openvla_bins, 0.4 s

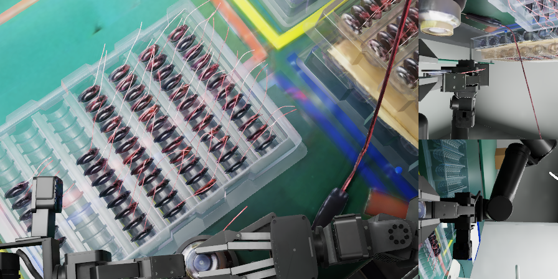R 0 144 708, -99 12 0, -12 -96 25, 21. L -45 153 724, 99 -11 3, 0 -25 -97, 17. Camera 884, 0 -26 -97

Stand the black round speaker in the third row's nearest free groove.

128 128 128 128 128 128 0 134 128 128 128 128 128 38
